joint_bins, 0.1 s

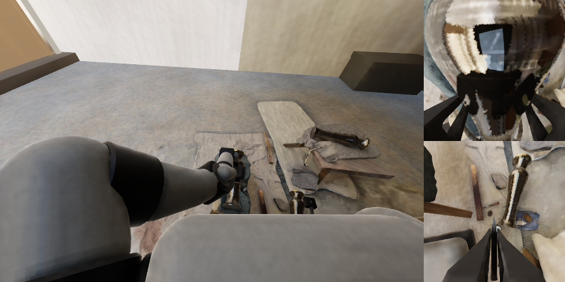R joints 47 27 22 -121 22 48 -4, 275 -353 278, 41 -8 -91, -19 -98 0, 10. L joints -10 -37 23 -42 -41 49 -17, 496 -78 297, 11 -36 -93, -21 -92 33, 78. Torso joints 314. Base. Camera 64 60 1026, 70 0 -71, 0 -100 1

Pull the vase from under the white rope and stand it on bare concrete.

128 128 128 128 128 128 128 11 127 128 127 127 128 125 126 102 128 128 128 128
